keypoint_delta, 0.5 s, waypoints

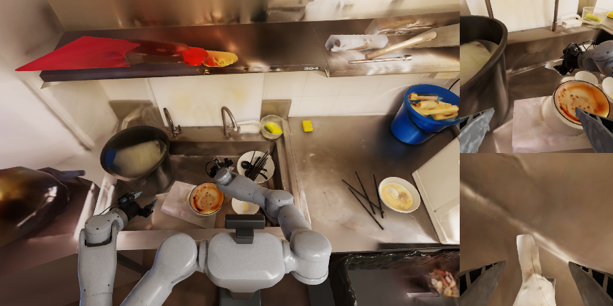R -92 1237 753, -16 58 80, 85 -33 41, 60. L -370 968 420, 35 56 75, 91 -1 -41, 78. Camera 1302, -2 83 55, 100 3 0

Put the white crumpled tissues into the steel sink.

R528408429496501498504499502
